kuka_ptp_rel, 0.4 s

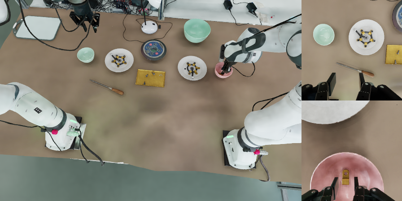R joints -4 19 9 -138 2 154 -77, 482 -466 41, -5 7 -100, 98 -16 -6, 33. L joints -28 -18 4 -125 2 106 -26, 422 352 384, 0 0 -100, 2 -100 0, 46. Camera -230 -12 1044, 40 3 -92, 9 -100 1

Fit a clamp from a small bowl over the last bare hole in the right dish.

R: PTP_REL {A1 2.33, A2 0.36, A3 -1.82, A4 -0.23, A5 -2.62, A6 1.10, A7 2.59}
R: GRIP(32.8)
L: GRIP(45.4)
